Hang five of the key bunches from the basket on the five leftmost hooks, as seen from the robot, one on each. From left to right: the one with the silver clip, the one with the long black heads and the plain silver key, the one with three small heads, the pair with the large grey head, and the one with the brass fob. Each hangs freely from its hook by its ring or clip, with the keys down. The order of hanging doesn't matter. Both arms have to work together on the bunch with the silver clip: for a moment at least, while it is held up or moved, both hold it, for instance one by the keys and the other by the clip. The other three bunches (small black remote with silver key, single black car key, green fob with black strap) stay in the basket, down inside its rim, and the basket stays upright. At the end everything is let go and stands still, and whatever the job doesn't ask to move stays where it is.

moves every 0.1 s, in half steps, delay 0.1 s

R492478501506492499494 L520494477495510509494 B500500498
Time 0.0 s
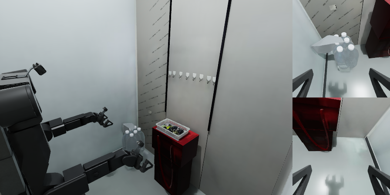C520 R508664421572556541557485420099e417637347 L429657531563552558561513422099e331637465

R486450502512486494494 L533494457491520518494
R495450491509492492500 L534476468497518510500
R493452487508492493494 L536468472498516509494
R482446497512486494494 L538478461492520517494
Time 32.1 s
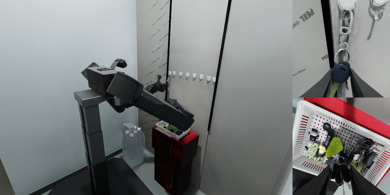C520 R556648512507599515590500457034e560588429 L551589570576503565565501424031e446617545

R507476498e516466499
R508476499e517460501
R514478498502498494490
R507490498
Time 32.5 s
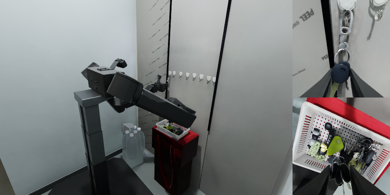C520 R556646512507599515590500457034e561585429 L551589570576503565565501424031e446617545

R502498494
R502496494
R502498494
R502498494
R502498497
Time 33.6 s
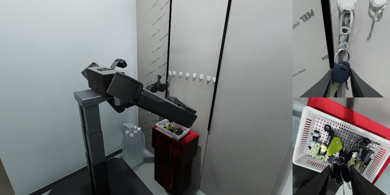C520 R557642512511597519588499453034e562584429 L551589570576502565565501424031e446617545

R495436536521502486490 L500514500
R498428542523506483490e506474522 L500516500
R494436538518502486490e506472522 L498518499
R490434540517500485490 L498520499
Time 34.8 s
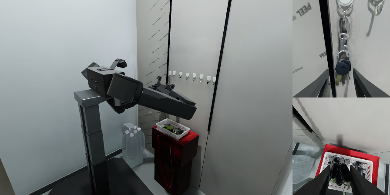C520 R557610528543576549579494439034e562576438 L552592570576501565565500424042e446618544

R484440538519500485490 L498506503
R489436537521506483490 L499504502
R485442536517502485490
R484438541518500483490 L481500485
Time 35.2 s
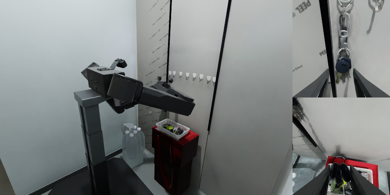C520 R556599535551565556577495436034e561573444 L552592570576502565565501424042e445619543

R489436537521506483490 L463498472
R489446534515504487490 L464494468
R489442537517502485490 L455486483
R498438536522508481490e482500537 L438486498
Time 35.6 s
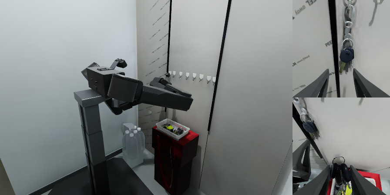C520 R554588540559553562574496433034e559570450 L545594567575504566566500425042e440621543

R496448532517506485490e481506531 L439492504
R490460533513504492490 L443492512
R499452532517508488490 L443488522
R499446532518508486490 L436490531
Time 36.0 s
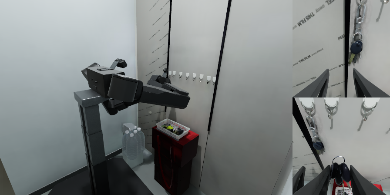C520 R553579545566539564571497429034e556569456 L533596570575504566566501425042e428622545

R496438535519506485490e477506533 L435492533
R497438533519508485490e475514533 L438492528
R497456530516508495490 L441490525e436496502
R497484520508506496490 L462488514e461500498
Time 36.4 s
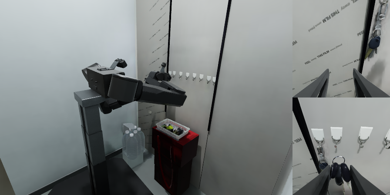C520 R553566551572523566568499426034e553569461 L521598578575504566566502425042e416621547

R505500516504504498490 L471490508
R509506517504502498490e484542505 L474486508
R511514516e481548505 L467488513
R509520512503504502490 L474490508
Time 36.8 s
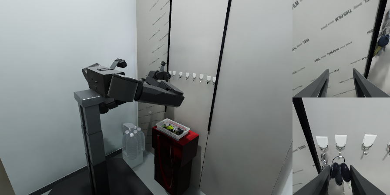C520 R554566554572520566567499426034e551572463 L515598581575504566566501425042e409620547

R506508512 L480490503
R503506512 L484488501
R501508511 L486488502
R501512511 L486488502
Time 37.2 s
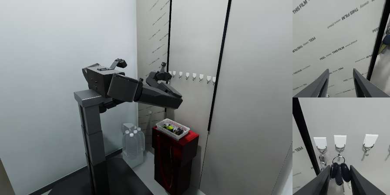C520 R555565555574517566567499425034e550575463 L512599583575504566566501425042e405619548

R501514511500502503490 L486488502
R500512510e485522506 L487488500
R500512507e488520506 L492488497
R499510504 L496488495
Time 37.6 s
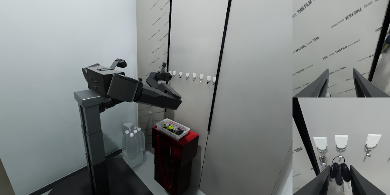C520 R556567556573518566567500425034e549577464 L510599584575504567567501425042e403619548

R499504504 L500486493
R498504503 L500486493
R498504503 L501490496
R498504503 L500494497
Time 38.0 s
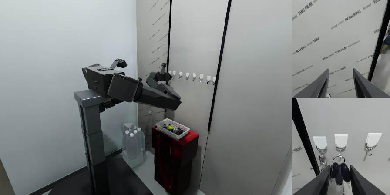C520 R556567556574518565566500425034e548578464 L510598583575503566566501425042e402618548

R500504503 L500496500
hold
hold
hold
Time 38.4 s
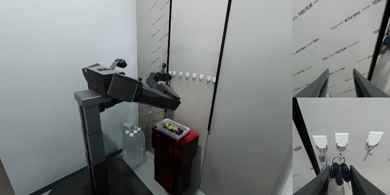C520 R556567557574518565566500425034e548579464 L510598583575503566566501425042e402618548

hold
R508504506
R516506512
R520510510
R517514508
R511512509
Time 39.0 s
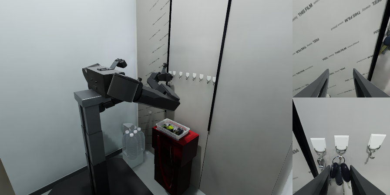C520 R559567558574517565566500425034e547580464 L510598583575503566566501425042e402618548

R510512510
R507510508
R508510506
R510512507
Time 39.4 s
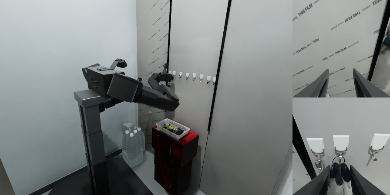C520 R560569560574517565566500425034e547581465 L510598583575503566566501425042e402618548

R508512506
R503510502
R500506503
R499504502
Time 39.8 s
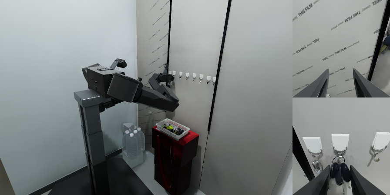C520 R561570561574517565566500425034e546581465 L510598583575503566566501425042e402618548

R499504502
R500504500
hold
hold
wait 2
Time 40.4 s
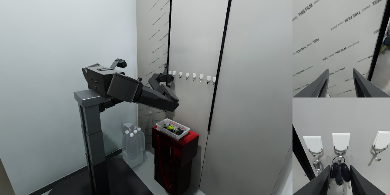C520 R561570561574518565566500425034e546581465 L510598583575503566566501425042e402618548

hold
R500502500
R502506501
R502510501
R503512500
R503510500500500500514
R503504500500502500513
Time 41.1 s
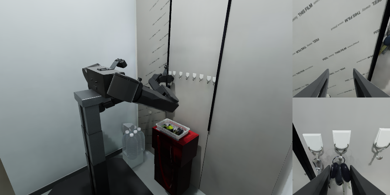C520 R561571561574517565566500425034e546582464 L510598583575503566566501425042e402618548

R503504500500502500512
hold
hold
hold
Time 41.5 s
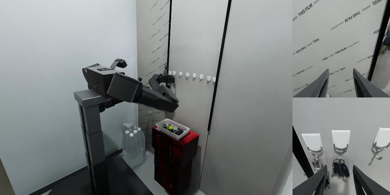C520 R561572561574518565566500425045e546582464 L510598583575503566566501425042e402618548

hold
R477498480
R455492460
R454486475501494496500
R464494468497494498500
R469504446492500504500
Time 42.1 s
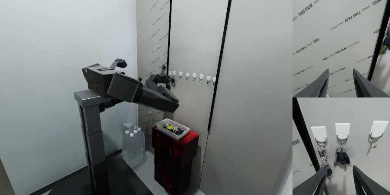C520 R554574555574522563565502424045e547582464 L510598583575503566566501425042e402618548

R472496454
R486504466492498501500e515500481
R498532460484502511500e511516476
R508544460485502513500
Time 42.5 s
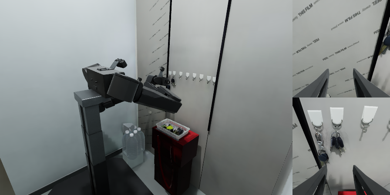C520 R550578547573532561564499424045e549581460 L510598583575503566566501425042e402618548

R514550455485504513500
R510550454482504514500
R505544461483502512500e503532470
R506558459483502512500e498542463
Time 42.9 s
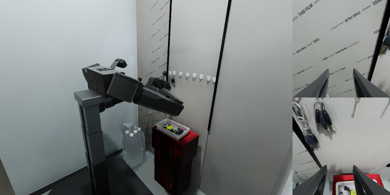C520 R552588539570547553563494422045e551583456 L510598583575503566566501425042e402618548

R505534471493504512500
R510528467488504509500
R504524468486502512500e549368512
R526496462482498491500
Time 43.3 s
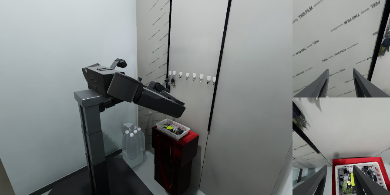C520 R551600534564561547560498420045e553582454 L510597583576501565565501424042e402618548

R513534457480502513500
R504552458479502511500
R509542459483502512500
R508546456482502514500
